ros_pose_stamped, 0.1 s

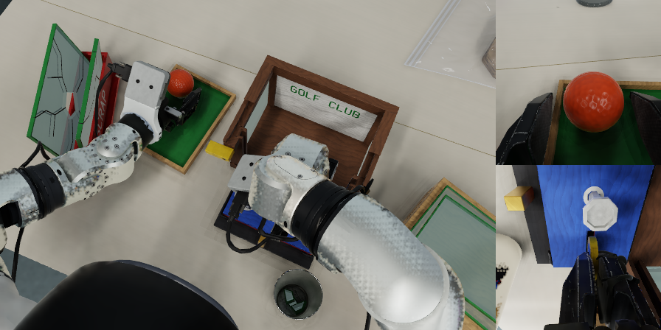R 282 -26 55, 1 -14 -99, 100 5 0, 5. L 392 237 30, 94 1 -34, 1 -100 0, 60. Camera 99 -34 681, 32 17 -93, 46 -89 0
right_pose: {position: {x: 0.2822, y: -0.0259, z: 0.0546}, orientation: {x: 0.689, y: 0.721, z: -0.049, w: 0.050}}
right_gripper: {position: 0.0049}
left_pose: {position: {x: 0.3916, y: 0.2372, z: 0.0297}, orientation: {x: -0.819, y: -0.004, z: -0.574, w: 0.001}}
left_gripper: {position: 0.0598}

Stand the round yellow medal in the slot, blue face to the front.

right_pose: {position: {x: 0.2823, y: -0.0248, z: 0.0486}, orientation: {x: 0.692, y: 0.718, z: -0.047, w: 0.054}}
right_gripper: {position: 0.0000}
left_pose: {position: {x: 0.3915, y: 0.2373, z: 0.0297}, orientation: {x: -0.819, y: -0.004, z: -0.574, w: 0.001}}
left_gripper: {position: 0.0609}
